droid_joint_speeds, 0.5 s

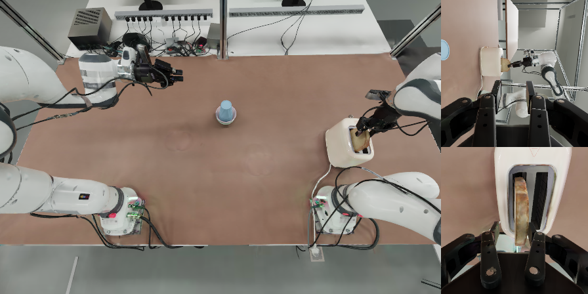R joints 13 -39 -29 -157 -18 106 6, 265 -611 231, -24 2 -97, -8 -100 0, 45. L joints -6 0 -5 -133 -92 103 43, 477 192 369, 1 -99 -12, 1 -12 99, 29. Camera -52 19 932, 35 1 -94, 0 -100 -1

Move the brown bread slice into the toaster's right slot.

[0.00, 0.01, -0.01, -0.02, 0.00, 0.03, -0.02, 0.68, 0.00, 0.00, 0.00, 0.00, 0.00, 0.00, 0.00, 0.65]
